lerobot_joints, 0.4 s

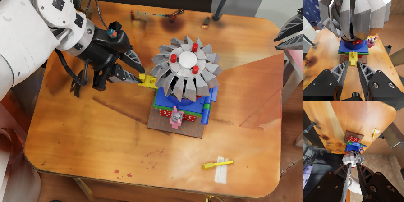R joints 4 -56 -60 -39 -85 33 -82, 491 -225 262, -7 76 -64, -100 -9 1, 16. L joints 21 -77 18 -26 -49 -19 -66, 497 40 117, -15 -65 -75, -97 22 0, 22. Camera 95 19 924, 39 -1 -92, -2 -100 0
{"right_j1.pos": 3.5, "right_j2.pos": -56.0, "right_j3.pos": -59.9, "right_j4.pos": -39.0, "right_j5.pos": -84.7, "right_j6.pos": 33.4, "right_j7.pos": -81.6, "right_grip.pos": 20, "left_j1.pos": 21.3, "left_j2.pos": -76.6, "left_j3.pos": 18.4, "left_j4.pos": -26.5, "left_j5.pos": -48.8, "left_j6.pos": -18.5, "left_j7.pos": -65.8, "left_grip.pos": 27}

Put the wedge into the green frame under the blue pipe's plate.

{"right_j1.pos": 3.5, "right_j2.pos": -56.0, "right_j3.pos": -59.9, "right_j4.pos": -39.0, "right_j5.pos": -84.7, "right_j6.pos": 33.4, "right_j7.pos": -81.6, "right_grip.pos": 19, "left_j1.pos": 18.3, "left_j2.pos": -69.5, "left_j3.pos": 18.7, "left_j4.pos": -38.2, "left_j5.pos": -48.3, "left_j6.pos": -15.3, "left_j7.pos": -62.9, "left_grip.pos": 27}
